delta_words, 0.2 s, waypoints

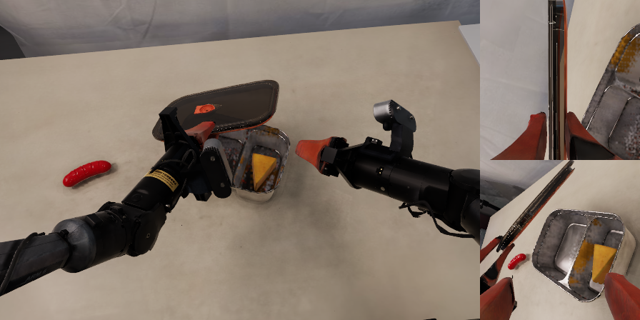R 123 526 320, -68 46 57, 67 71 21, 70. L -51 542 371, 41 29 86, 27 87 -42, 14. Camera 717, 0 86 50, 100 0 0

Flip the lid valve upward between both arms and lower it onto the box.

R left 1 down 3 near 4 tipaway 0 open 1 L right 10 down 14 near 13 tipaway 7 cw 6 tipleft 8 close 14
